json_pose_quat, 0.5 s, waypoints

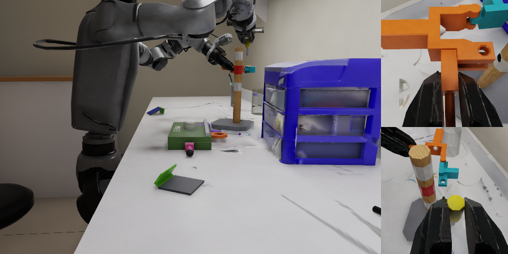R 379 43 280, 40 78 -48, 89 -46 0, 12. L 386 217 198, 67 -45 -59, -57 -82 -2, 12. Camera 85 -795 208, 14 97 -21, 99 -14 0
{"right": {"position": [0.379, 0.043, 0.280], "rotation": [0.265, -0.734, -0.448, -0.437], "gripper": 0.012}, "left": {"position": [0.386, 0.217, 0.198], "rotation": [0.127, 0.851, -0.268, 0.434], "gripper": 0.012}}

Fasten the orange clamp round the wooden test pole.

{"right": {"gripper": 0.000}, "left": {"position": [0.369, 0.191, 0.198], "rotation": [0.131, 0.852, -0.267, 0.431], "gripper": 0.000}}
